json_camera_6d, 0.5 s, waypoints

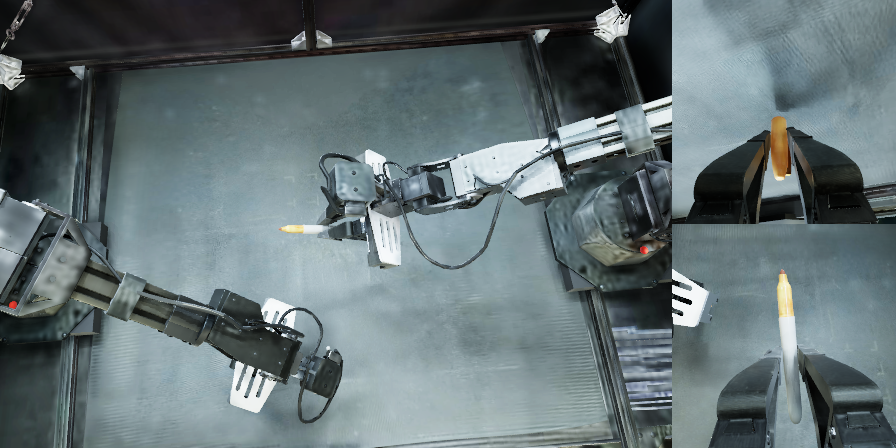R -17 6 725, -79 27 56, -9 -94 32, 10. L -140 194 809, -30 20 93, -32 90 -30, 12. Camera 863, -1 -33 -94
{"right": {"position": [-0.017, 0.006, 0.725], "rotation": [-0.611, -0.201, -0.765, -0.092, -0.943, 0.321], "gripper": 0.010}, "left": {"position": [-0.140, 0.194, 0.809], "rotation": [0.899, 0.385, 0.209, -0.316, 0.900, -0.299], "gripper": 0.012}}

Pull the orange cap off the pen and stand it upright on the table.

{"right": {"position": [-0.017, 0.006, 0.725], "rotation": [-0.611, -0.204, -0.765, -0.089, -0.942, 0.322], "gripper": 0.000}, "left": {"position": [-0.145, 0.198, 0.822], "rotation": [0.895, 0.390, 0.215, -0.319, 0.898, -0.302], "gripper": 0.000}}
